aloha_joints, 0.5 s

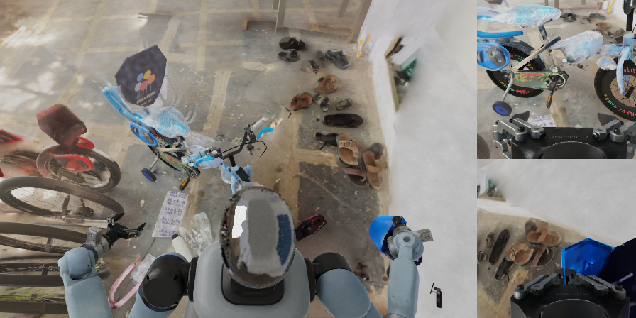R joints 86 -54 -110 99 106 -22 37, 341 -677 468, 63 -36 -69, -78 -31 -55, 3. L joints 106 -63 -86 -114 -22 25 59, 298 459 559, 75 -30 -59, -38 -93 -2, 104. Camera -137 35 1660, 55 0 -83, 1 -100 1
[1.845, -1.095, -1.501, -1.983, -0.385, 0.431, 1.023, 1.00, 1.507, -0.941, -1.922, 1.735, 1.853, -0.378, 0.650, 0.03]

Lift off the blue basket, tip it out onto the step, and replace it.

[1.845, -1.095, -1.501, -1.983, -0.385, 0.431, 1.023, 1.00, 1.320, -0.757, -2.037, 1.918, 1.762, -0.459, 0.436, 0.00]
